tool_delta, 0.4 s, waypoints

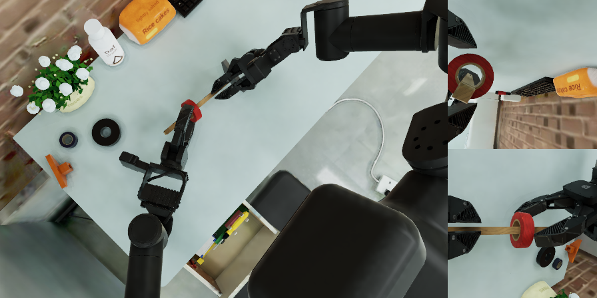R -21 918 316, -71 62 -32, -61 -33 72, 12. L -91 911 249, 26 27 93, 3 -96 27, 75. Camera 998, 0 99 17, 100 0 0

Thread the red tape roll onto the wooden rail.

R501501500500500500488 L501500500500500500502
